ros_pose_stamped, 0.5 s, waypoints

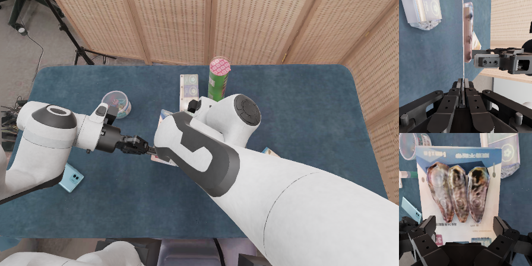R 377 110 178, 1 50 -87, 0 -87 -50, 85. L 339 181 193, 1 -87 -50, 2 -50 87, 3. Camera 152 3 862, 37 7 -93, 15 -99 -1
right_pose: {position: {x: 0.3769, y: 0.1104, z: 0.1782}, orientation: {x: -0.966, y: 0.000, z: -0.005, w: 0.258}}
right_gripper: {position: 0.0850}
left_pose: {position: {x: 0.3393, y: 0.1814, z: 0.1926}, orientation: {x: 0.866, y: 0.009, z: -0.002, w: 0.499}}
left_gripper: {position: 0.0029}

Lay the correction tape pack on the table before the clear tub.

right_pose: {position: {x: 0.3833, y: 0.0562, z: 0.2102}, orientation: {x: -0.967, y: 0.121, z: 0.026, w: 0.224}}
right_gripper: {position: 0.0460}
left_pose: {position: {x: 0.3324, y: 0.2100, z: 0.1871}, orientation: {x: 0.866, y: 0.009, z: 0.002, w: 0.500}}
left_gripper: {position: 0.0002}
